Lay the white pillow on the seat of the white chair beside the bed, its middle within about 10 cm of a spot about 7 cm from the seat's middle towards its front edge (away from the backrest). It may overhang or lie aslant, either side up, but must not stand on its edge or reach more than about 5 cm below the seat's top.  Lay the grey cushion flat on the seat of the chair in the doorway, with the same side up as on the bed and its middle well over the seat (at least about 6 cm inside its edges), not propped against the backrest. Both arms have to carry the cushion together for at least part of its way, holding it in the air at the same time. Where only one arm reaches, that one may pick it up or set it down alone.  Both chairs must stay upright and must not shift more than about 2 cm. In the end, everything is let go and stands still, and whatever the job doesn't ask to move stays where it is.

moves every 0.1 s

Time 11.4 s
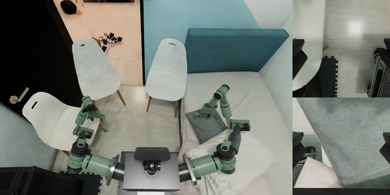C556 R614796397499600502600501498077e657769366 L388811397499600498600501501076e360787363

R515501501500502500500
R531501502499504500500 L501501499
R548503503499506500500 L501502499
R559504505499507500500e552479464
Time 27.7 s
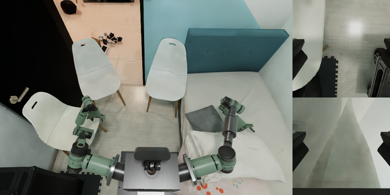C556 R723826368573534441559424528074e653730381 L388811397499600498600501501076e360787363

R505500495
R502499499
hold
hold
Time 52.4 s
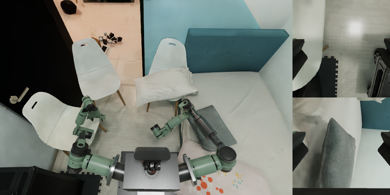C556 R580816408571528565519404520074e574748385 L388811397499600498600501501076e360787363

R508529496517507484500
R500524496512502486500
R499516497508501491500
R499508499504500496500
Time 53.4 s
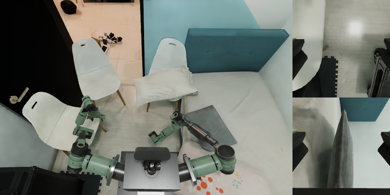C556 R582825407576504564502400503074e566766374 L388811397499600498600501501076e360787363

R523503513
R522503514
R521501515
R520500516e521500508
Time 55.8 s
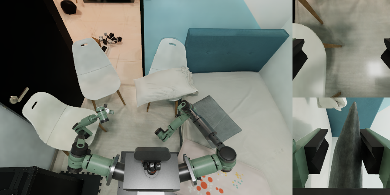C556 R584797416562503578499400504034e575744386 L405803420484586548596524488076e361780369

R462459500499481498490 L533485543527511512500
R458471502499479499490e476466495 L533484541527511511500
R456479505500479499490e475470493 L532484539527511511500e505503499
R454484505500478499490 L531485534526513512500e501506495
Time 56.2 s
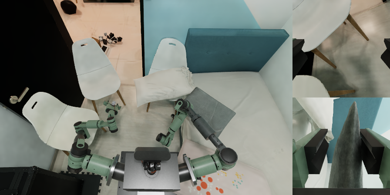C556 R569787417540503592497400504034e567732385 L418796436483560578590542487076e364779371

R452487505500478498490 L530488527524514512500
R452489505500478499490 L529488519522516512500
R453489503500477499490 L528488513521517513500
R455490501500477499490 L527490505520518513500
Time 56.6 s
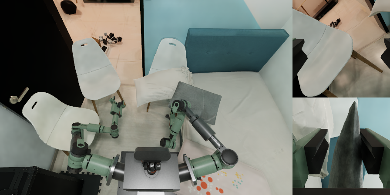C556 R547782419503503600496400503034e560721382 L433790444498525597575564485076e358778368

R456492500501478499490e500486500 L526491499518520514500e475494487
R456494497501478499490e505490502 L524492491516521515500e469490485
R458495495500478499490 L522493485514522515500
R459497493500478499490 L522493481513523516500
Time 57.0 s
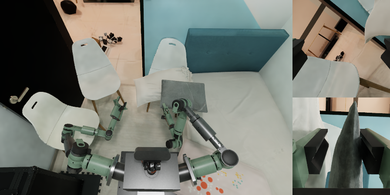C556 R528780418471503596495400502034e559716382 L444787439527504596554582481076e345772363

R459498492501478499490e507488503 L522493479513523517500
R459499490501477499490e512491506 L522493478514523517500
R462500489501478499490 L521493478514523517500e472469490
R462500488501478499490 L521494477513523517500e475468491
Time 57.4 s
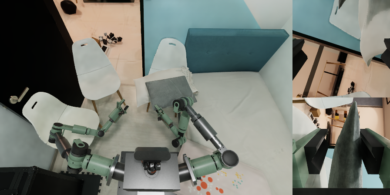C556 R512781413441503581495400500034e562711383 L454785429558497581525596485076e333759360

R462500488501478499490e516487506 L521494477513523517500
R466500489501480499490e522490510 L519493481512520515500
R472500492501484499490 L516494484510517513500
R481500495501489499490 L511496489507512508500
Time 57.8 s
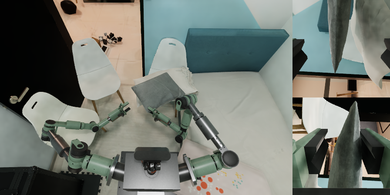C556 R499781409423504564495400500034e566707384 L461783421578499563505600496076e327747359

R487499496501492500490e516498507 L507497493505508505500
R494499498501496500490e516501507 L504499496502504503500
hold
hold
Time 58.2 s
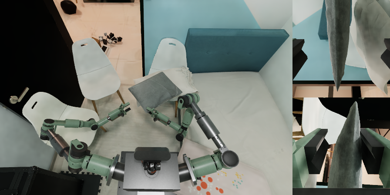C556 R496781408419503559495400499034e570706386 L463782420582500558500600500076e327744360

hold
hold
hold
hold
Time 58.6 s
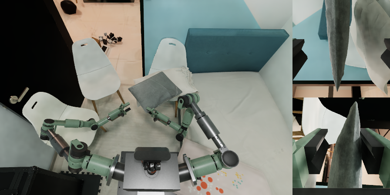C556 R496781408419503559495400498034e570706386 L463782420582500558500600500076e327744360

hold
L509500508
L519499515
L526498517
L527499518
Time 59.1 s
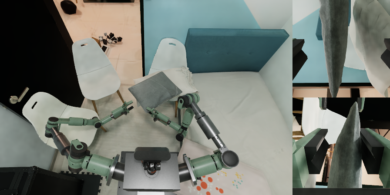C556 R496781408419503559495400498034e570706386 L470783425582501558500600499076e333747365

L525499517
L523499516
L522499515
L521499514
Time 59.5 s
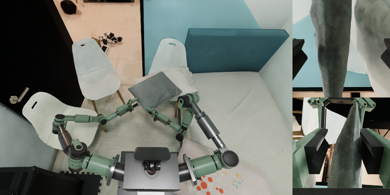C556 R496781408419503559495400498034e570706386 L479783432582501558500600499076e340749372

L518499511
L514499509
L507500505501500500460
L502500501501500500460
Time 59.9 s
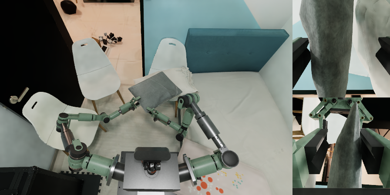C556 R496781409419503559494400498034e570706386 L484783435582501558500600499064e345750375

L500500500500500500460
L500500500500500500460
L500500500500500500460
L500500500500500500460
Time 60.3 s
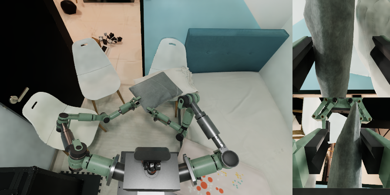C556 R497781409419503559495400498034e570706386 L484783435582500558500600500059e344750374

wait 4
R489501502500499500490 L489501501500499500490
R478502504500498500490 L477502503500498500490
R466502506500496500490 L462503505500496500490
R459503508500494500490e505502502 L453503506500494500490
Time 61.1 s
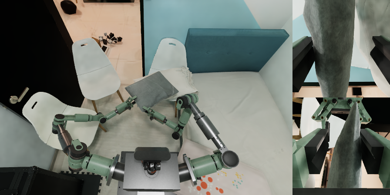C556 R486782411417503556495400498033e568706384 L472783437579500561499600500059e338748370

R454503509501494500490e507506504 L449504507500494500490
R453502510501494500490 L447504507500494500490
R453504510500494499490 L447505507500494500490
R453506510500494499490e497513501 L447506507500494500490
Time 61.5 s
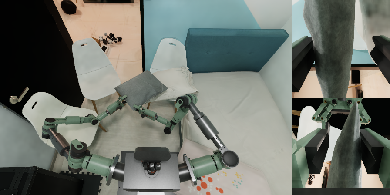C556 R466783416412503548495400498033e566709384 L450785441573500568499600500059e328743361

R454509511501494500490e501522504 L448509507500493501490
R456511512501494500490 L449512508500493501490
R457517511500494500490 L451517508500494500490
R458520511500494500490e494537499 L452519508500494500490
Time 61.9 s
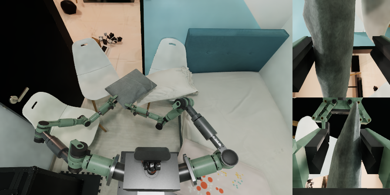C556 R447788421408503540496400497033e564719384 L429790445566500575499600501059e321740354

R463520509500494499490e498539500 L458518507500494500490
R469518509500495500490 L463517506500495500490
R479514506501496500490 L475512504500497500490
R486509503 L484508502
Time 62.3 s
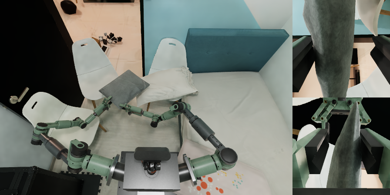C556 R436795424406503534496400497033e562731383 L417796447562501578499600500059e320740351

R493504501e504512501 L493503501
R498502500e507507503
hold
hold
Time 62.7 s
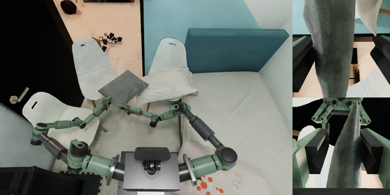C556 R434796424406503533496400497033e563734383 L415797447562501579499600500059e319740351

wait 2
R500500500500500500540
R500500500500500500540
R500500500499500500539
R500500500498500500520
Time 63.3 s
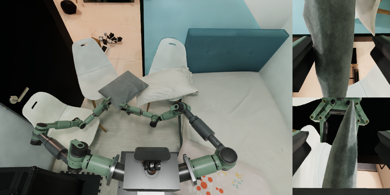C556 R434795424406503533495400495070e563734383 L415798446562502579499600499059e319740351

R500500500499500500505
hold
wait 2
R512500496
R524499493
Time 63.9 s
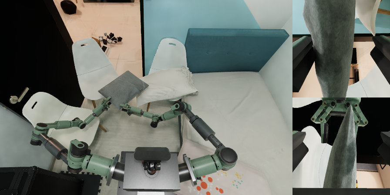C556 R437795422405503532496400496074e565732385 L415798446562501579499600499059e319741351

R539498490 L488506505500494500490
R548497486500501500500e537487516 L476512511500489500490
R553493485499506500500e538484514 L464520517500483499490
R555489484497509500500 L456525520501479499490
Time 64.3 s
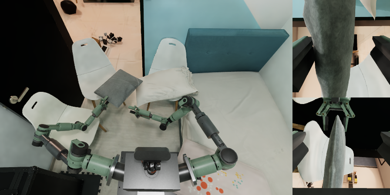C556 R457793416407503537495400497074e578726390 L404803452546500589500600500059e321746351

R555485484496511499500 L460525524500478499490
R554484485497513499500 L467523526500477499490
R546485486497512500500 L478521528501477499490
R539489488497510500500 L485519529500477499490
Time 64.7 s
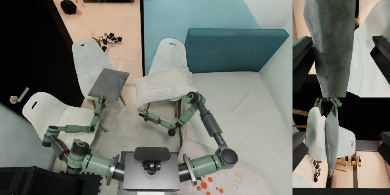C556 R478787408415506552494400502074e586719392 L391812464513499599499600501059e330761355

R527492492498507499500e501491500 L489517529500477498490
R517495495499505499500e497492499 L489517530501477499490
R508497497 L490522531501477499490
R502500498 L490526533501478499490
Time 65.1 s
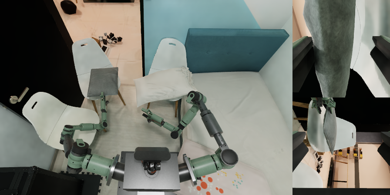C556 R484785406418507557494400504074e586717391 L385819476482497598499600502059e346775362

L492531532500481499490
L493534531500483499490
L496529521500489500490
L500522512500494500490
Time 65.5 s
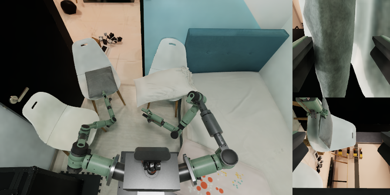C556 R484785406418507557494400504074e586717391 L382833489458497591499600503059e374787368

L501519506500497500490
L501517503
Re495496499 L501515501
Re494495498 L501515500
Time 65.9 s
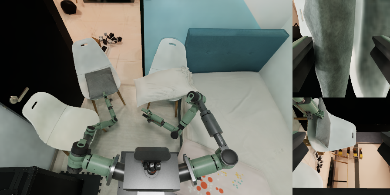C556 R484785406418507557494400504074e585717391 L381838490456497590499600503059e383791367

L501508500
L501503499
hold
hold
hold
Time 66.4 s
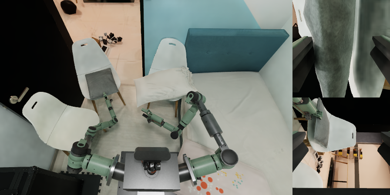C556 R484785406418507557494400504074e585716391 L382841490456497590499600503059e385792366

hold
L500500500500500500517
L500500500500500500517
L500500500500500500516
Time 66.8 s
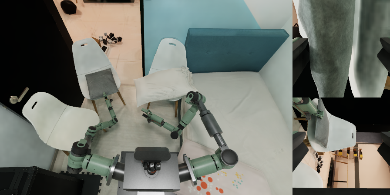C556 R484785406418507557494400504074e585716391 L381840490456497590499600503072e385792366

hold
hold
hold
hold
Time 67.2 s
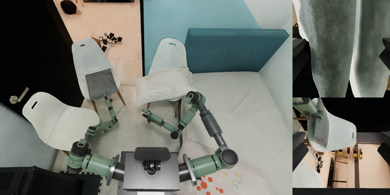C556 R484785406418507557494400504074e585716391 L381840490456497590499600503074e384792366

L505500489
L511499478
L516494468
L518489461
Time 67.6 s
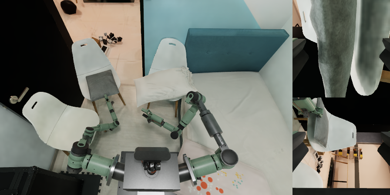C556 R484785406418507557494400504074e585716391 L387838480457496590499600504074e379792365

L516484465
L513480470
L508484479
L505489487
